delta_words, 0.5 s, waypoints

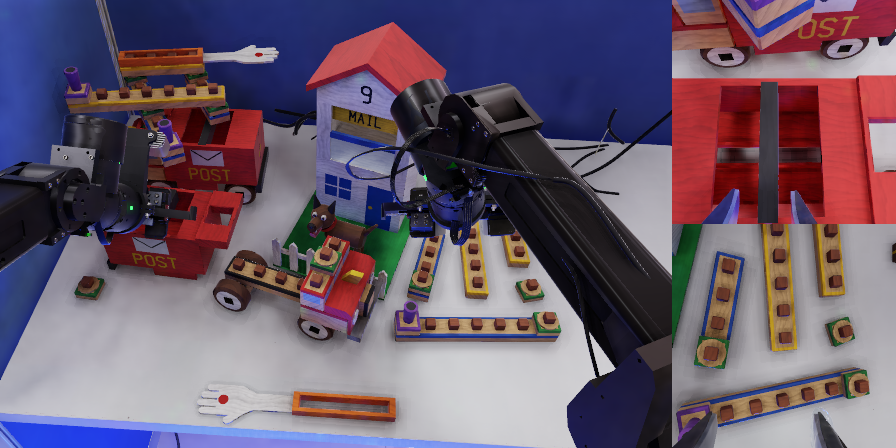R 171 525 483, 26 88 39, 96 -23 -13, 45. L -234 577 546, 9 75 65, 99 0 -13, 26. Camera 701, 2 73 68, 100 -3 0

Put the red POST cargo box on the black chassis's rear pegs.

R right 129 down 22 near 6 tipnear 17 ccw 16 tipleft 12 open 1 L right 0 tipaway 0 close 1
